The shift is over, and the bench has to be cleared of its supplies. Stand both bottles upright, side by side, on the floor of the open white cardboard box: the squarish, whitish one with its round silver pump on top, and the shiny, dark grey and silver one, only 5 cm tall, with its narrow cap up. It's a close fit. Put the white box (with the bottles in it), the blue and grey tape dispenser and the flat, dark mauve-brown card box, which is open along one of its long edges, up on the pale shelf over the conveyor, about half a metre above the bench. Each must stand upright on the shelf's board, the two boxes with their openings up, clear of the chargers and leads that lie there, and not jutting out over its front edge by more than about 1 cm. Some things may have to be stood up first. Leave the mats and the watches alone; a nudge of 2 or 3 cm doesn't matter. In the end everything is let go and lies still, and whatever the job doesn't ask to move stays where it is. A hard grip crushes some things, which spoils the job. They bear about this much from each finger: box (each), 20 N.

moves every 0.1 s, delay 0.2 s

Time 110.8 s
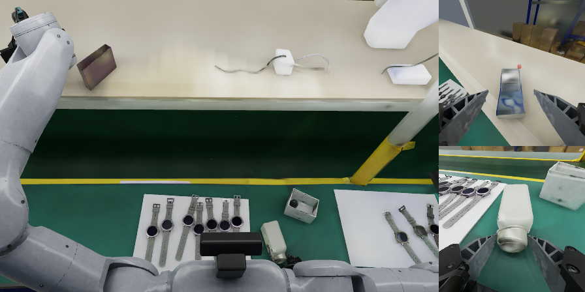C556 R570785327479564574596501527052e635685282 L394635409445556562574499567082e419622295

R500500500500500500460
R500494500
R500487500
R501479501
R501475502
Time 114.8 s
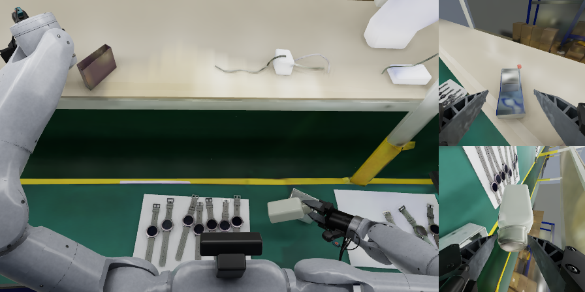C556 R586741357430541558460410516052e634652272 L394635409445556562574499567082e419622295

R509485518517481483490
R508486517516480483490
R507489516516480483490
R507490517516479483490
R506493516516479483490
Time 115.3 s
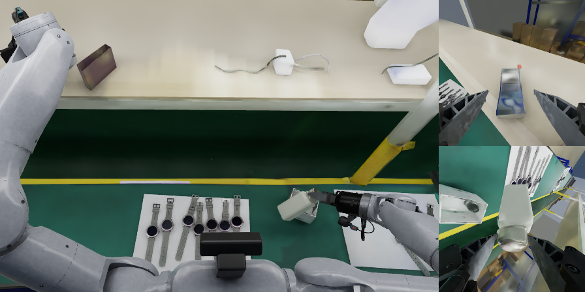C556 R591734364426552543435430471052e635655273 L394635409445556562574499567082e419622295

R505494516516480484490
R504498514516479484490
R504500513516479484490
R503503511516480485490
R502505510515480485490
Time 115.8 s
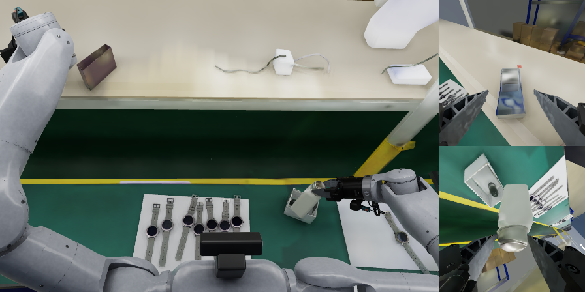C556 R595734370432567529439470426052e636661278 L394635409445556562574499567082e419622295

R501506508512483488490
R500505507510486491490
R500505504507491494490
R498502504505494497490
R498501503502497499490
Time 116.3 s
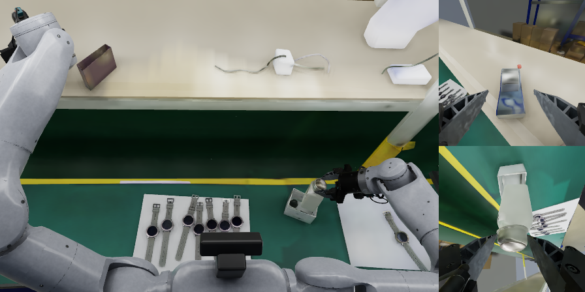C556 R598737373440575526459499409052e636666281 L394635409445556562574499567082e419622295

R497500502
R498500501
hold
hold
hold
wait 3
